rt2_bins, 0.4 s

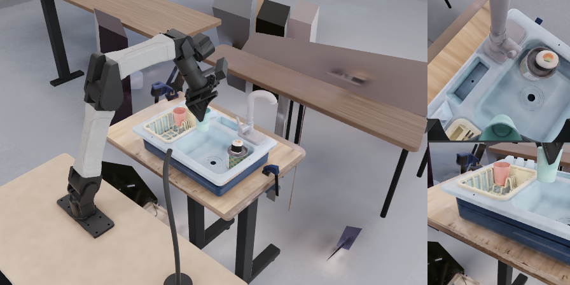R 411 -68 152, 27 -39 -88, -78 -62 3, 47. Camera -373 -860 881, 58 55 -60, 69 -73 0

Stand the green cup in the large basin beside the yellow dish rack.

0 124 111 102 128 128 128 153
